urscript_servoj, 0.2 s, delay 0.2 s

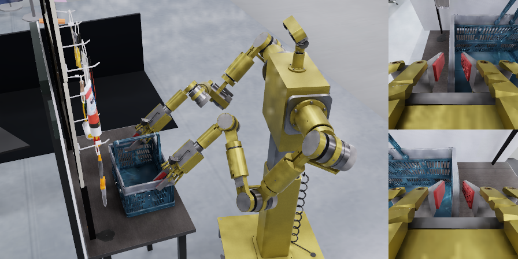R joints -46 103 -154 84 -5 -84 -126, 664 -36 135, 74 20 -64, 25 -97 -1, 34. L joints -118 -100 155 -112 32 118 -61, 563 235 135, 75 19 -64, 25 -97 0, 33. Torso joints 188. Base. Camera 561 1557 1283, -8 -82 -56, -99 10 0
servoj([-0.8025, 1.8049, -2.6830, 1.4681, -0.0929, -1.4597, -2.2020]) # right
rq_move(150) # right
servoj([-2.0651, -1.7385, 2.7023, -1.9586, 0.5553, 2.0639, -1.0569]) # left
rq_move(154) # left
set_torso([0.188])
set_base([0.000, 0.000, 0.0000])

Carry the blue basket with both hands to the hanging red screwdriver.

servoj([-0.8024, 1.8049, -2.6828, 1.4798, -0.0909, -1.4734, -2.2024]) # right
rq_move(26) # right
servoj([-2.0680, -1.7400, 2.7039, -1.9636, 0.5552, 2.0791, -1.0554]) # left
rq_move(29) # left
